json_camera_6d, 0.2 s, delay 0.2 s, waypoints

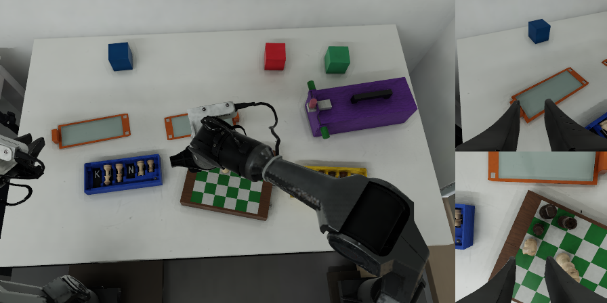R -49 19 809, -11 16 98, 97 -18 13, 28. L -411 -20 802, 31 -58 75, 94 32 -13, 23. Camera 853, 0 -37 -93
{"right": {"position": [-0.049, 0.019, 0.809], "rotation": [-0.197, -0.971, 0.136, 0.975, -0.179, 0.134], "gripper": 0.028}, "left": {"position": [-0.411, -0.020, 0.802], "rotation": [0.165, -0.747, -0.644, 0.938, 0.321, -0.133], "gripper": 0.023}}

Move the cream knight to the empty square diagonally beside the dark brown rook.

{"right": {"position": [-0.054, 0.012, 0.807], "rotation": [-0.164, -0.984, 0.072, 0.982, -0.156, 0.103], "gripper": 0.028}, "left": {"position": [-0.411, -0.020, 0.802], "rotation": [0.170, -0.750, -0.639, 0.941, 0.317, -0.122], "gripper": 0.024}}
